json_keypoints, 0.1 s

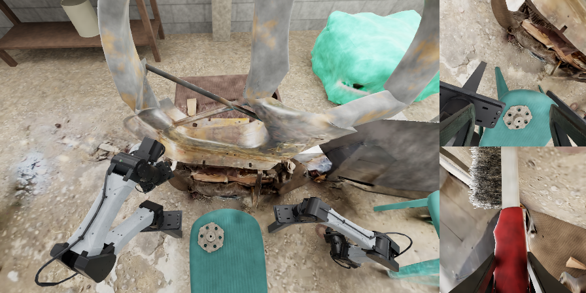R -21 -631 176, 80 -38 -47, 8 84 -54, 30. L 123 260 680, 21 -8 -97, 44 -88 17, 74. Camera -160 48 1379, 52 -3 -86, -5 -100 0
{"right": {"points": [-116.8, -585.3, 232.0, -22.9, -651.8, 189.5, -19.0, -609.9, 162.2]}, "left": {"points": [97.7, 270.0, 797.1, 143.4, 218.7, 688.1, 101.9, 301.3, 672.2]}}

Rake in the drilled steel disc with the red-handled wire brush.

{"right": {"points": [-117.0, -570.0, 236.8, -23.1, -623.2, 183.3, -21.5, -606.1, 172.9]}, "left": {"points": [97.7, 270.0, 797.2, 143.5, 218.6, 688.2, 102.0, 301.3, 672.2]}}
